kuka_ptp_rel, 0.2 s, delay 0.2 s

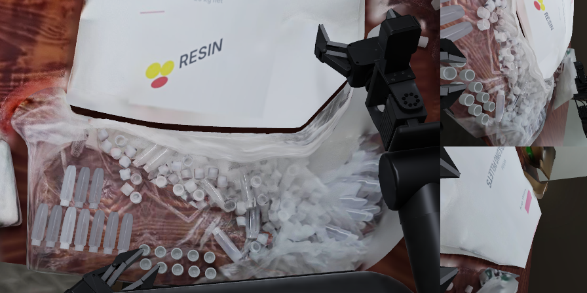R joints 2 -9 2 -89 -6 13 7, 557 -237 140, 95 14 -29, 15 -99 2, 107. L joints 43 27 -13 -99 -2 -14 -22, 194 129 29, 58 -67 -47, -75 -66 1, 30. Camera 151 6 915, 26 -2 -97, -7 -100 0

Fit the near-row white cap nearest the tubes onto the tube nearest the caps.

L: GRIP(7.7)
